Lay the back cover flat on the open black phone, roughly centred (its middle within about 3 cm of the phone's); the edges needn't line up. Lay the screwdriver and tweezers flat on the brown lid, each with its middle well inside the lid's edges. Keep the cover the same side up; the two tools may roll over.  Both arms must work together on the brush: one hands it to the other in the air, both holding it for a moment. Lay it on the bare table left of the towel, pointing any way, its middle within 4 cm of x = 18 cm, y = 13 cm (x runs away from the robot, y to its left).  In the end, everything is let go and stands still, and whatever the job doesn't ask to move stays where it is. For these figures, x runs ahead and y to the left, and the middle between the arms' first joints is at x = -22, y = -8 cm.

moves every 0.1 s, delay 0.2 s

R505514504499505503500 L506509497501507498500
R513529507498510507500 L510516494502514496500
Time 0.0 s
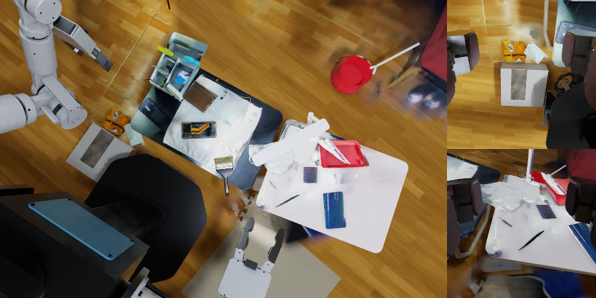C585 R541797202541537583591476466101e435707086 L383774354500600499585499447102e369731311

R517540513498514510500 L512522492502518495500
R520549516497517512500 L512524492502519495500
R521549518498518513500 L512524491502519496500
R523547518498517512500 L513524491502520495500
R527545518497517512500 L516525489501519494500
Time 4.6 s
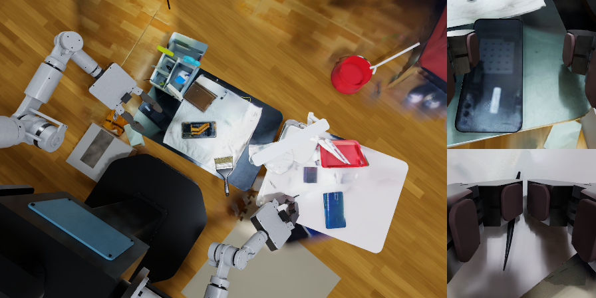C585 R578850221557574537553501415013e476754109 L418846313556567451433503426102e335757290

hold
hold
hold
R500500500500500500506
hold
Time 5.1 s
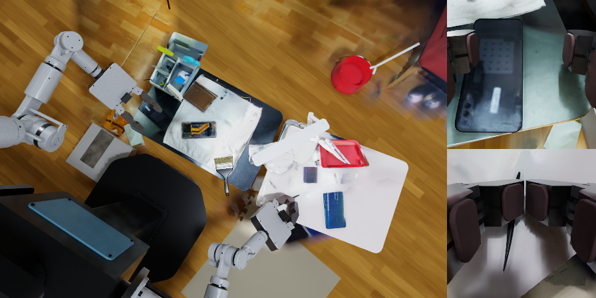C585 R578849221557573537553501415012e476754109 L418846313556567451433503426102e335757290

hold
hold
hold
R500501499 L499501501
R499501499 L499502501
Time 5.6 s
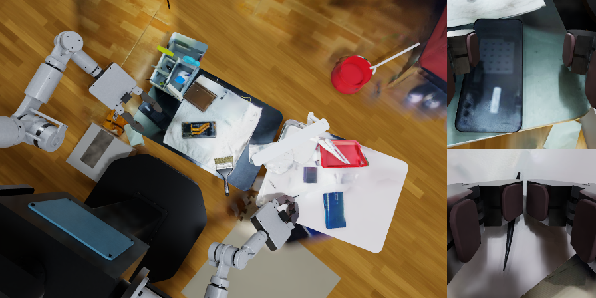C585 R578849221557573537553501415012e476754109 L418846313556567451433503426102e335757290

R499502498 L499502501
R499502499 L499501501
R499502499 L499502501
R498502499 L499502501
R498502499 L499502501
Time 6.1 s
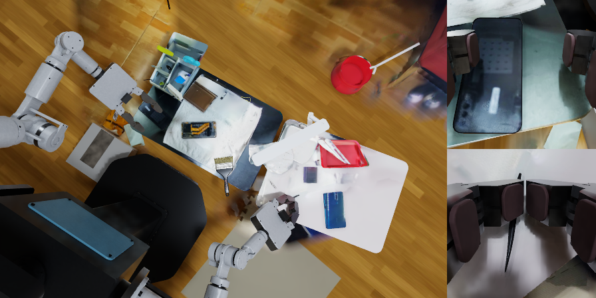C585 R578849221557573537553502415012e476754109 L418846312556567451433503426102e335757290

R499502499 L499501501
R499502499 L499501501
R498502499 L499502501
R498502499 L499502501
R499502499e504499496 L499502501
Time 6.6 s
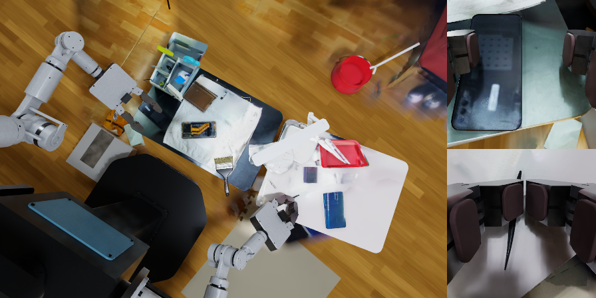C585 R578850221557573538554502416013e476753108 L418847313556567451433502426102e334757291

R500500500 L500500500
R500500500 L500500500
hold
hold
L500501500
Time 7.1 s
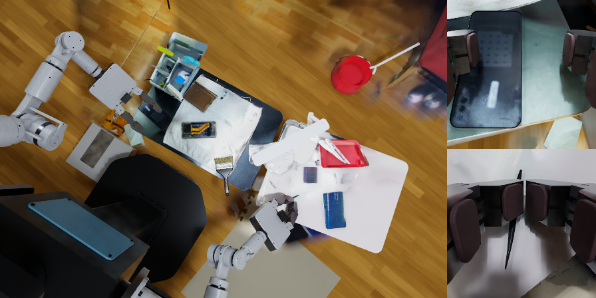C585 R578850221557573538553502415013e476753108 L417848313556567451433502426102e334757291

L499501501
L499502501
L499502501
L500500500
L500500500
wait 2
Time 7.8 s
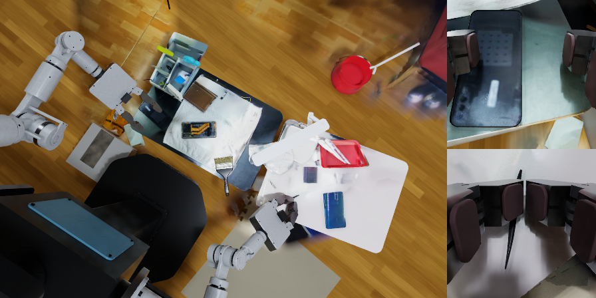C585 R578850221557573538553502415013e476753108 L417848313556567451432503426102e334757291

R499502499 L499502501
R497504498 L498503502
R496503497 L497502502
R496502496 L496501501
R495501497500495500500 L489500503
R495501498500489500500 L484500504
R496501495500486500500 L482501506
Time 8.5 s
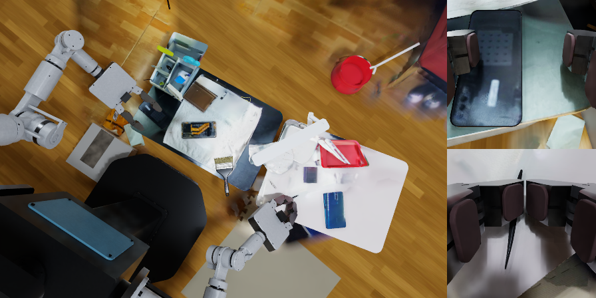C585 R576850221557572539555502416012e477752105 L417849314556567451432504427102e333756293

R497501495499486500500 L482501506
R496501494499486500500 L481500506
R496501494500486500500 L482500505
R495501493499486500500 L482501505
R496501492499486499500 L483501505
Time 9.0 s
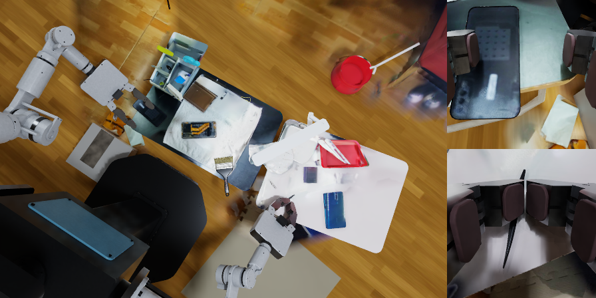C585 R573850220545572552573504432012e491745091 L408849318556567451432504427102e329756294

R496501493499486499500 L491497503
R496502491499486500500 L498494500
R496501492500485500500 L498493508
R498500492499486499500 L495494518
R498502488499487499500 L493496527
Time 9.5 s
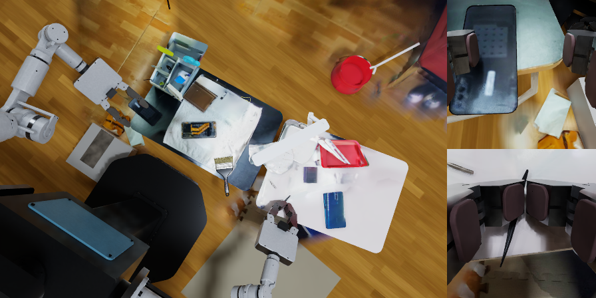C585 R570850218530572562588504453012e510733080 L402848319556567451432503427102e326755296

R496501488500488500500 L492499529
R496501486499490500500 L492499527
R496501485499492499500 L494499524
R497498492500496500500 L497499514
R501494499 L499499505
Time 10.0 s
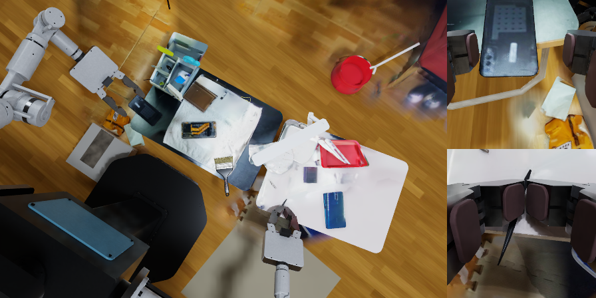C585 R567850213516572567596503474012e525723076 L398847331556567451433503426102e325748308

R501492500
R499493497
R496496493494503502516
R494498490488505503516
R494496490486506504522
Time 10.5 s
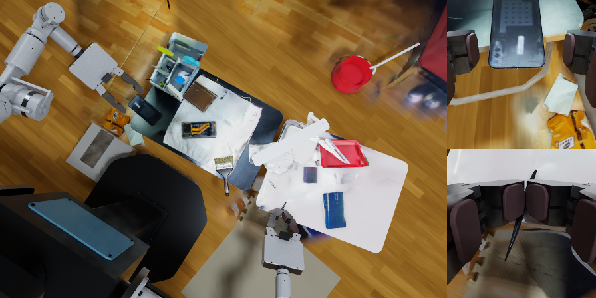C585 R566849209515575565597503475018e529718075 L397847334556567451433503426102e326745312

R492497489485507505516
R492496489484506505524
R493495490484507505518
R495494493487506504519
R494495496489505503512
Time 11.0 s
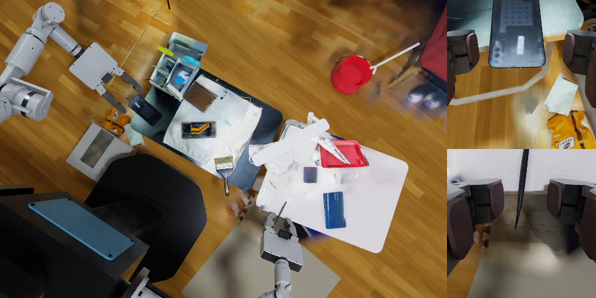C585 R563849201515591539592502460061e551710085 L397847334556567451433503426102e326745312

R496497500494503502500e447563498
R487500505501503504500
hold
Re504497500
Re506495501
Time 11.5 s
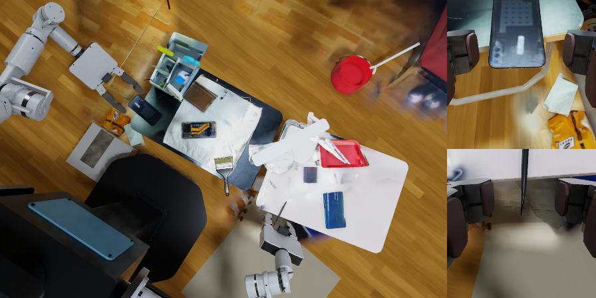C585 R560847199512596526589501455077e542727089 L397847334556567451433503426102e326745312

Re506495501
Re506496501
Re506496501
Re506496501
Re506495501
Re506495501
R501507501500499500500 L504501498500495499495
R502513501500498500500 L508503496500489499495
R502515500 L505509496500492500505
R501515499 L503512497
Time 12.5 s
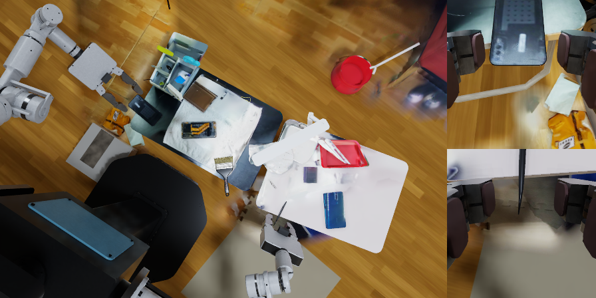C585 R561849199513596526589500455076e541727089 L398847334558567455437503423096e325747310

R500515500 L501512499
R499515500 L500513500
R499509500 L500507500
R499502500
hold
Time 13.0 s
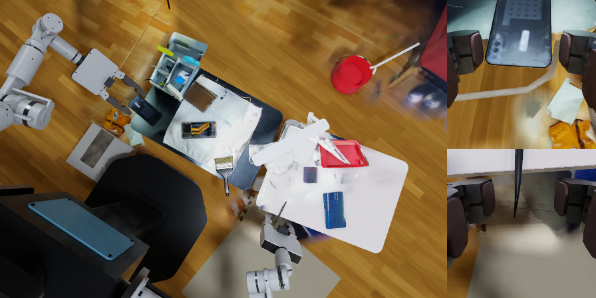C585 R562856198512596526590500455076e539729090 L400853333561567457441503420097e324750305

hold
hold
hold
hold
hold
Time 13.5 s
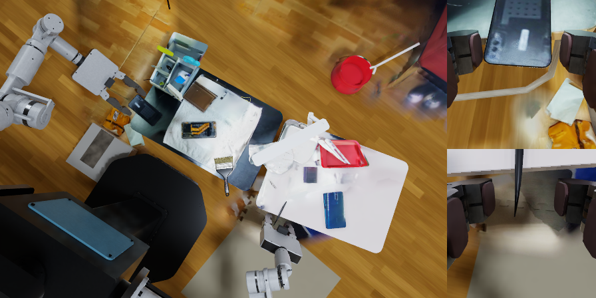C585 R562857198512596526590500455076e539730090 L400853333561567457441503420098e324750305

hold
hold
hold
hold
hold
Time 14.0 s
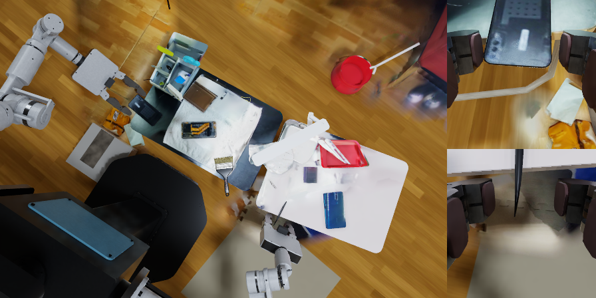C585 R562857198512596526590500455076e539730090 L400853333561567457441503420098e324750305

hold
hold
hold
hold
hold
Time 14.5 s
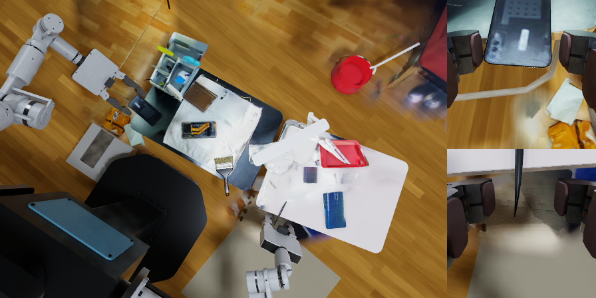C585 R562857198512596526590500455076e539730090 L400853333561567457441503420097e324750305

hold
hold
hold
hold
hold
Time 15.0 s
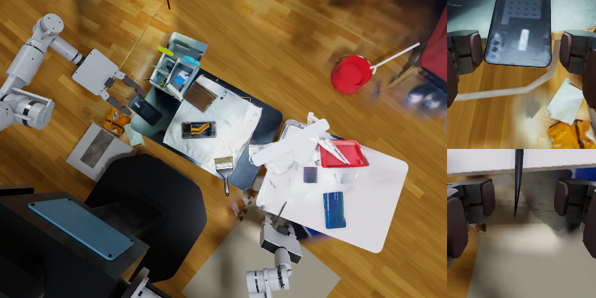C585 R562857198512596526590500455076e539730090 L400853333561567457441503420098e324750305

hold
hold
hold
hold
hold
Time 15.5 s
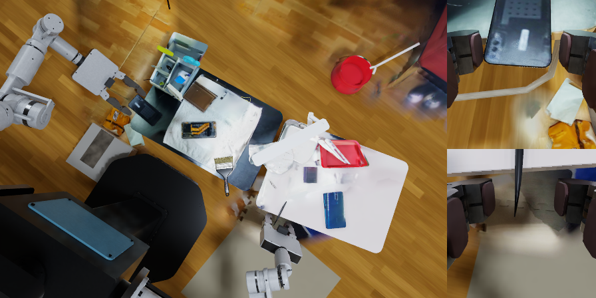C585 R562857198512596526590500455076e539730090 L400853333561567457441503420098e324750305

hold
hold
hold
hold
hold
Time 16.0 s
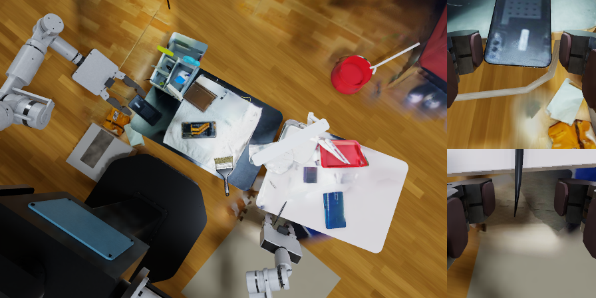C585 R562857198512596526590500456076e539730090 L400853333561567457441503420097e324750305

hold
hold
hold
hold
hold
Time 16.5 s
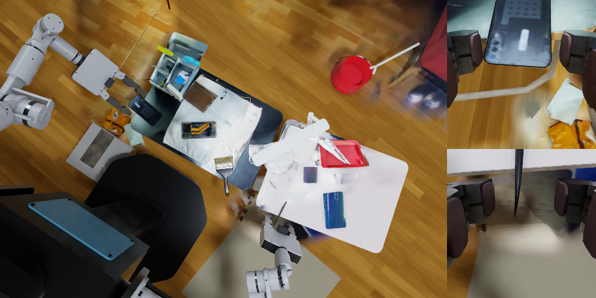C585 R562857198512596526590500456076e539730090 L400853333561567457441503420098e324750305

hold
hold
hold
hold
hold
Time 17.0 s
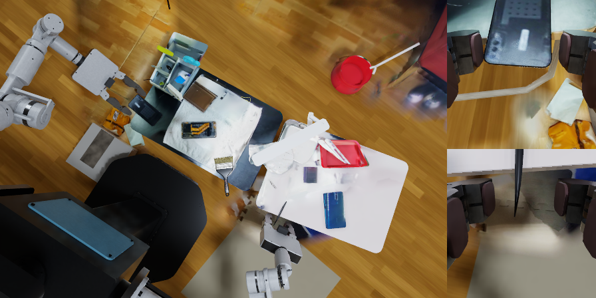C585 R562857198512596526590500456076e539730090 L400853333561567457441503420098e324750305

hold
hold
hold
hold
hold
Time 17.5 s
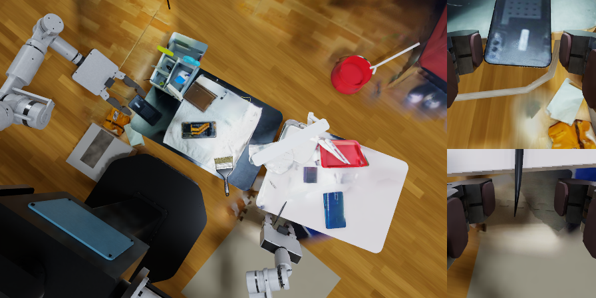C585 R562857198512596526590500456076e539730090 L400853333561567457441503420097e324750305

hold
hold
hold
hold
hold
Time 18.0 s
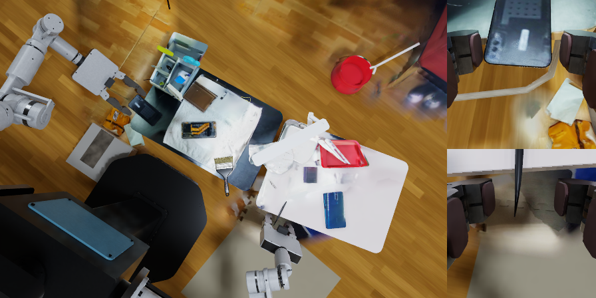C585 R562857198512596526590500456076e539730090 L400853333561567457441503420098e324750305

hold
hold
hold
hold
hold
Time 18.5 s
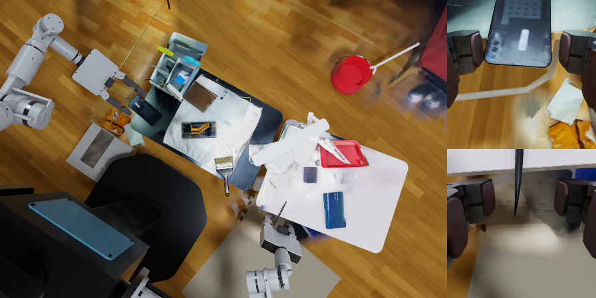C585 R562857198512596526590500456076e539730090 L400853333561567457441503420098e324750305

hold
hold
hold
hold
hold
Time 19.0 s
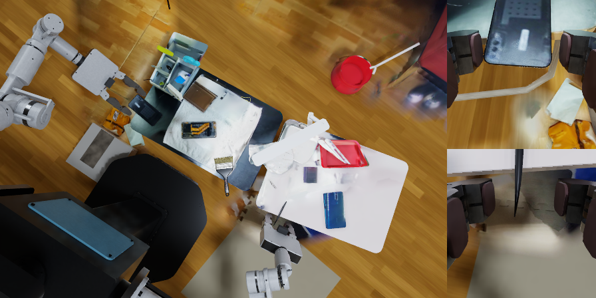C585 R562857198512596526590500456076e539730090 L400853333561567457441503420097e324750305

hold
hold
R500500501500500500490 L500500500500499500496
R500500502500500500490 L500500500500499500494
R500500504500500500491 L500500499500500500492
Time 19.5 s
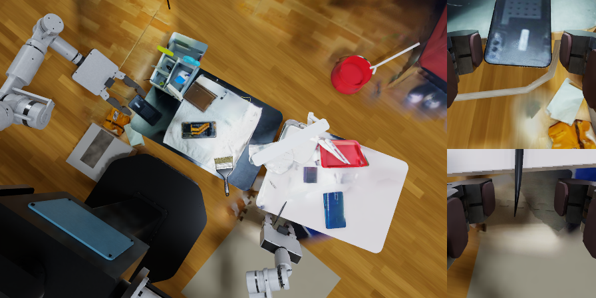C585 R562857198512596526590500456069e539730091 L400853333561567457441503420095e324750305

R499500504500500500490 L500500499500500500494
R499499504500500500490 L500500500500500500496
R499500504500500500494e505499504 L500499501500500500495
R500500503500500500496e506498503 L500499500500500500496
R501500501500500500492
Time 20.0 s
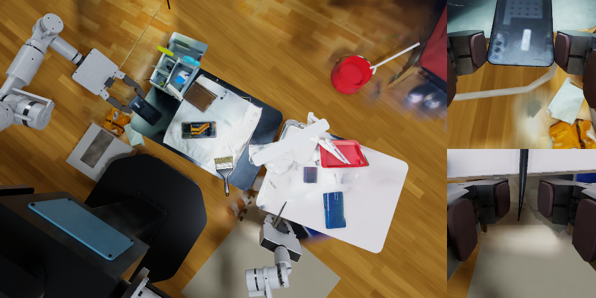C585 R561857200512596526590500456042e540731092 L400853333561567458441503420077e324750305

R500500500500500500507 L500500500500500500508
R500500500500500500495 L500499500500500500507
R500500501
L500500500500500500506
R500500501500500500492
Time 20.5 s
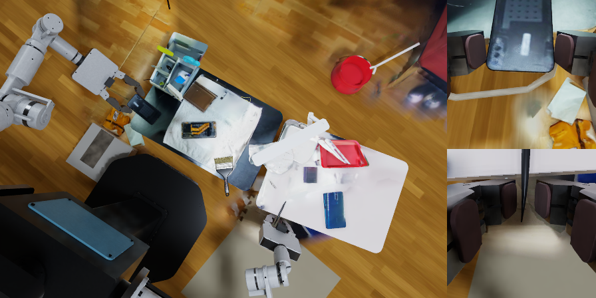C585 R561857200512596526590500456030e541731092 L400852333561567458441503420071e324751305

R500500501500500500495
hold
hold
R500500500500500500495
R500500500500500500495
